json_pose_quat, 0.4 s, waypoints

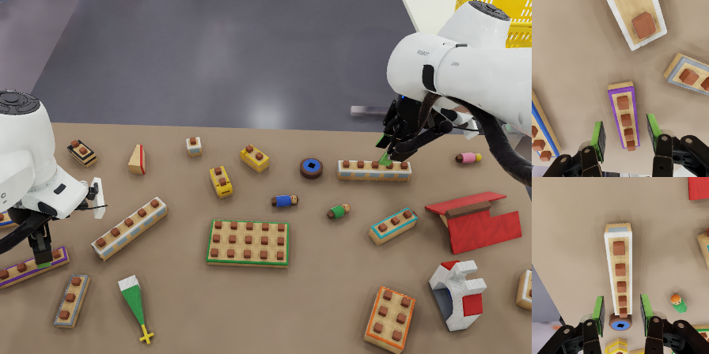R 648 -257 80, -1 27 -96, -100 0 1, 45. L 400 410 47, -13 23 -96, -87 -50 0, 52. Camera 12 -32 778, 62 3 -78, 4 -100 0
{"right": {"position": [0.648, -0.257, 0.080], "rotation": [0.093, -0.701, 0.701, 0.098], "gripper": 0.045}, "left": {"position": [0.400, 0.410, 0.047], "rotation": [0.066, -0.857, 0.498, 0.115], "gripper": 0.052}}

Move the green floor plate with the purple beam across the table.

{"right": {"rotation": [0.093, -0.700, 0.701, 0.099], "gripper": 0.046}, "left": {"position": [0.396, 0.416, 0.018], "rotation": [0.067, -0.857, 0.498, 0.114], "gripper": 0.051}}
